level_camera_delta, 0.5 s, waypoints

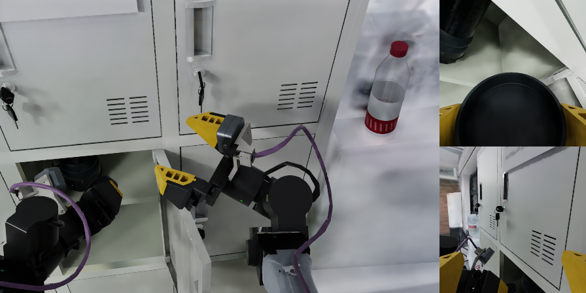R -41 542 486, -88 -28 39, 41 -5 91, 92. L -200 731 524, 30 30 90, 73 -68 -1, 87. Camera 1112, 3 74 67, 100 -3 0

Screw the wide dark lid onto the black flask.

R457505494495490505501 L521433490499515482459
